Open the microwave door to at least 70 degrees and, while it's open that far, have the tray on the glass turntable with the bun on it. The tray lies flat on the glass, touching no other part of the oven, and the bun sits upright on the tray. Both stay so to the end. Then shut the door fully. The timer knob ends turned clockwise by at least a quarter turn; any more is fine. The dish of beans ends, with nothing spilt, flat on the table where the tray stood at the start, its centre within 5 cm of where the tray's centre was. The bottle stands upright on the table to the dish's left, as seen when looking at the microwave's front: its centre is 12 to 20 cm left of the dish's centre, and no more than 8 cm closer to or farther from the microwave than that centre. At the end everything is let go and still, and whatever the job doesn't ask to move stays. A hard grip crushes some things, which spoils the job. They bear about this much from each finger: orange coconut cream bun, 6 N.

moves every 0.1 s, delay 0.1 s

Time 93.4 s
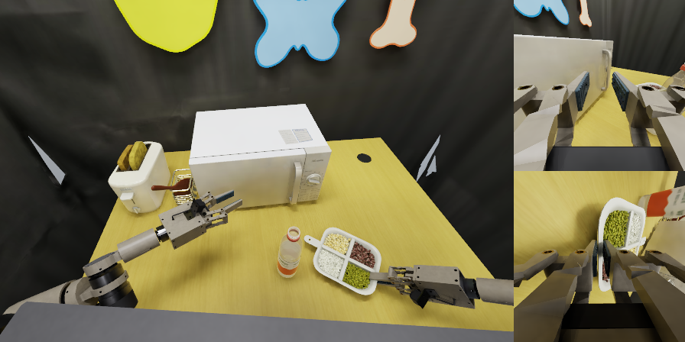C546 R575659302440572535438430536008e613545302 L483618341580511559560500420032e366630264 E503545

R500506499
R499504499
R499505500
R500505500
R500502500500500500514
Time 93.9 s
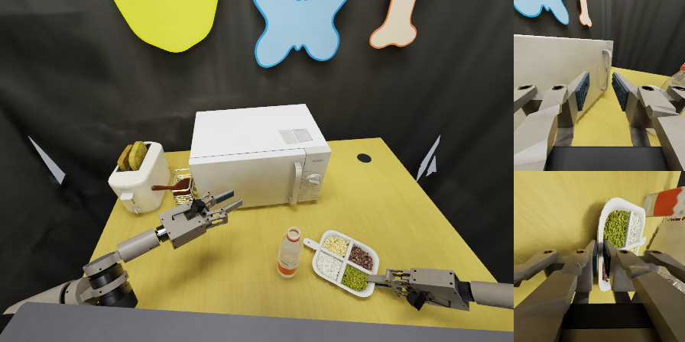C546 R575663302440572535438430537008e613549303 L483618341580511559560500420032e366630264 E503545

R500500500500500500510
R500500500500500500508
hold
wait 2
R504496498
R507491496
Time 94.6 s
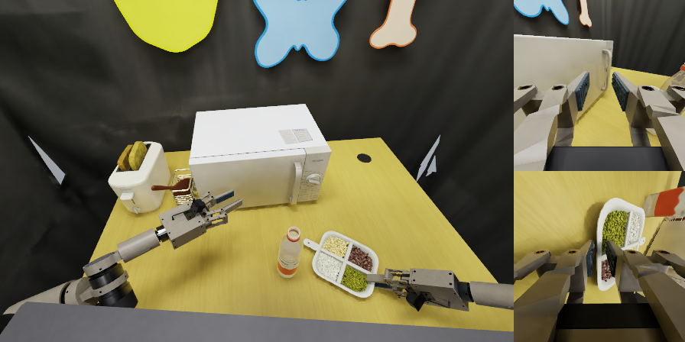C546 R575663302440572535438430537017e614549303 L483618341580511559560500420032e366630264 E503545

R509490496
R508491496
R505489498500500499540
R503487500500500499540
R502486500500500500533
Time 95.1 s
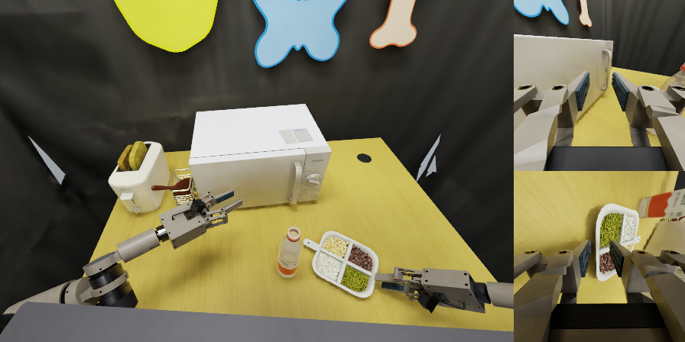C546 R579657300440572535438431537045e615543301 L483618341580511559560500420032e366630264 E503545

R502486499500500500515
R502486499500500500505
R501486500
R501487500
R501493500
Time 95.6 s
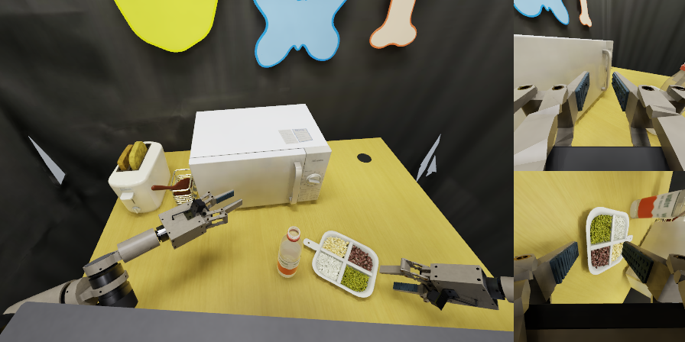C546 R579650299440572535438431537059e615537299 L483618341580511559560500420032e366630264 E503545

R501498500
hold
hold
hold
hold
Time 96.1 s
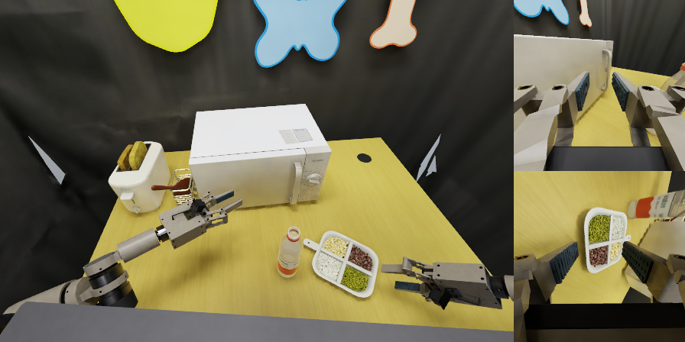C546 R579649299440572535438431536059e615535299 L483618341580511559560500420032e366630264 E503545

hold
hold
hold
hold
hold
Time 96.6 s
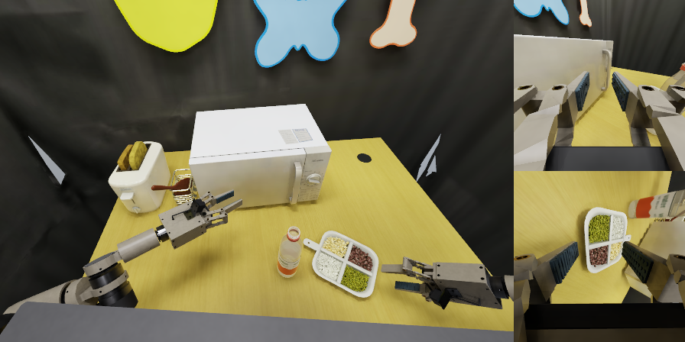C546 R580649299440572535438431537059e615535299 L483618341580511559560500420032e366630264 E503545

hold
hold
hold
